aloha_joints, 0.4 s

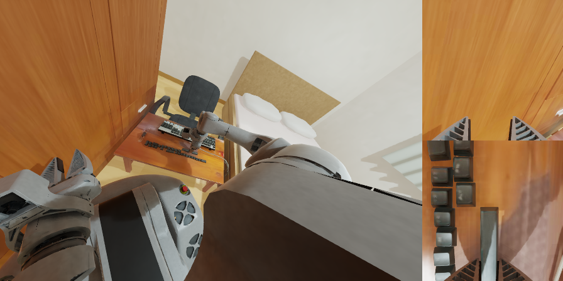R joints -50 -68 -22 -116 -3 -72 55, 378 -436 20, 11 -9 -99, 74 -66 14, 14. L joints 122 -3 40 -155 15 14 18, 341 67 286, 93 -2 -36, 10 -95 30, 35. Base. Head -43 54. Camera 42 -22 687, 37 -64 -67, -56 -73 39
[2.128, -0.046, 0.694, -2.705, 0.261, 0.242, 0.319, 0.29, -0.868, -1.187, -0.375, -2.021, -0.059, -1.256, 0.957, 0.12, 0.000, 0.000, 0.000, -0.756, 0.950]

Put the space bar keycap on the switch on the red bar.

[2.128, -0.046, 0.694, -2.705, 0.261, 0.242, 0.319, 0.30, -0.873, -1.187, -0.372, -2.026, -0.060, -1.255, 0.955, 0.06, 0.000, 0.000, -0.001, -0.756, 0.948]
